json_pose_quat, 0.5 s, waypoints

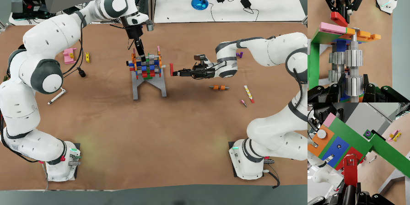R 411 -119 207, -9 100 0, 62 6 -78, 23. L 432 52 331, -55 -29 -78, -80 -7 59, 31. Camera -177 3 1172, 39 0 -92, -1 -100 0
{"right": {"position": [0.411, -0.119, 0.207], "rotation": [0.679, -0.655, -0.262, -0.204], "gripper": 0.023}, "left": {"position": [0.432, 0.052, 0.331], "rotation": [0.306, 0.722, -0.608, -0.124], "gripper": 0.031}}

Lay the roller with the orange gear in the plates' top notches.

{"right": {"position": [0.410, -0.119, 0.207], "rotation": [0.680, -0.655, -0.259, -0.204], "gripper": 0.000}, "left": {"position": [0.432, 0.052, 0.328], "rotation": [0.305, 0.720, -0.610, -0.126], "gripper": 0.000}}
